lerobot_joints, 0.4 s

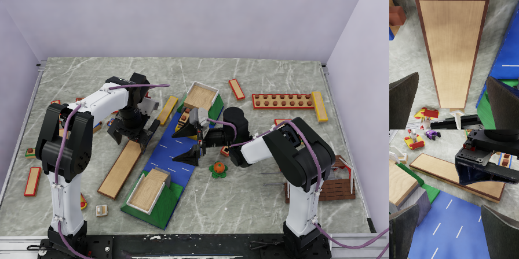R joints 31 111 42 57 -61 -8, 279 32 114, -3 100 -8, 100 3 0, 78. L joints -23 116 85 -60 2 2, 325 175 46, 1 -3 -100, -41 -91 3, 86. Camera -189 9 974, 52 -4 -85, -2 -100 3
{"right_j1.pos": 30.7, "right_j2.pos": 110.7, "right_j3.pos": 42.4, "right_j4.pos": 57.5, "right_j5.pos": -60.9, "right_j6.pos": -8.3, "right_grip.pos": 90, "left_j1.pos": -23.1, "left_j2.pos": 116.3, "left_j3.pos": 85.3, "left_j4.pos": -60.4, "left_j5.pos": 1.5, "left_j6.pos": 2.5, "left_grip.pos": 99}

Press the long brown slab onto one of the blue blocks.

{"right_j1.pos": 30.7, "right_j2.pos": 110.7, "right_j3.pos": 42.4, "right_j4.pos": 57.5, "right_j5.pos": -60.9, "right_j6.pos": -8.3, "right_grip.pos": 90, "left_j1.pos": -23.0, "left_j2.pos": 116.9, "left_j3.pos": 86.9, "left_j4.pos": -61.4, "left_j5.pos": 1.6, "left_j6.pos": 2.6, "left_grip.pos": 100}
